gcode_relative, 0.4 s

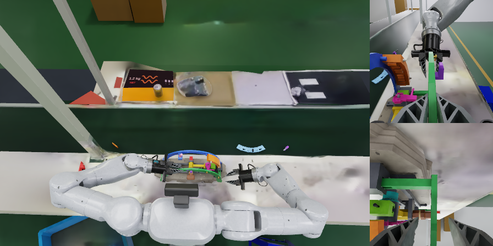R 269 -228 106, 0 87 -50, -100 0 0, 29. L 266 23 236, 1 -97 -26, -100 -1 0, 7. Camera -124 -32 1317, 53 4 -85, 3 -100 -2

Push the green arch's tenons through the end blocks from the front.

T1 G91 G1 X0.0 Y10.8 Z-6.3 A0.0 B0.0 C0.0 S27.6
T2 G91 G1 X0.0 Y0.0 Z0.0 A0.0 B0.0 C0.0 S0.0
